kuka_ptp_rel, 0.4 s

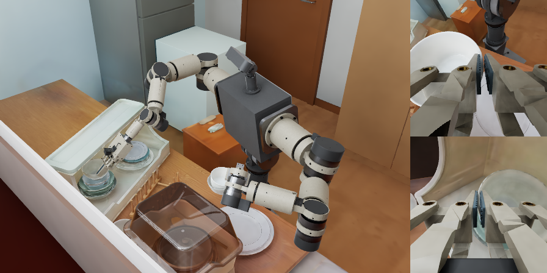R joints 12 101 142 52 62 -48 -93, 725 -154 164, 71 -2 -70, 2 -100 6, 3. L joints -27 46 7 -95 35 -79 -92, 294 221 224, -39 -60 -70, -73 66 -16, 5. Base. Head -8 56. Camera 998 1241 1271, -40 -72 -56, -87 49 0

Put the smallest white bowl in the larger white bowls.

R: PTP_REL {A1 -1.73, A2 -0.84, A3 -1.39, A4 -0.36, A5 -1.73, A6 1.67, A7 1.30}
R: GRIP(0.0)
L: GRIP(0.0)
